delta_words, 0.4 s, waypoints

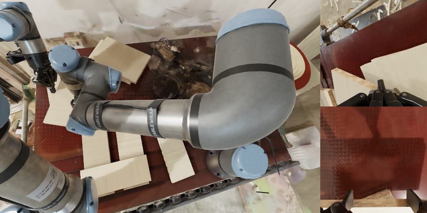R -275 676 275, -17 98 2, -13 0 -99, 88. L -405 659 296, 9 81 -58, 10 57 82, 0. Camera 747, 10 93 34, 99 -11 0

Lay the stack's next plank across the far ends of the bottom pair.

R right 16 up 5 near 31 cw 7 tipleft 1 L right 32 near 15 cw 8
